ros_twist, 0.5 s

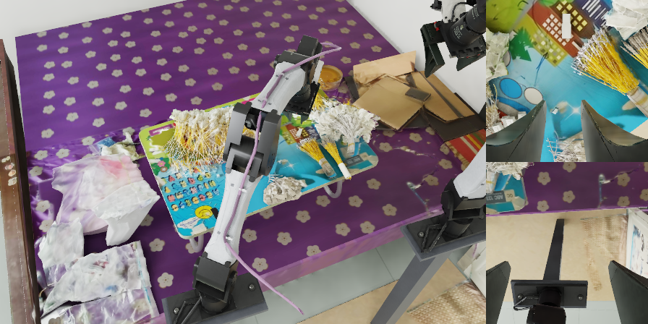R 274 -354 302, 43 2 -90, 0 -100 -2, 87. L 388 -37 121, 35 -29 -89, -64 -77 0, 29. Camera -376 360 977, 60 -19 -78, -30 -95 0

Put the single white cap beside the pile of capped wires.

right_twist: {linear: {x: 0.000, y: 0.000, z: 0.000}, angular: {x: 0.00, y: 0.00, z: 0.00}}
right_gripper: {position: 0.087}
left_twist: {linear: {x: 0.001, y: -0.001, z: 0.000}, angular: {x: 0.00, y: 0.00, z: 0.00}}
left_gripper: {position: 0.030}
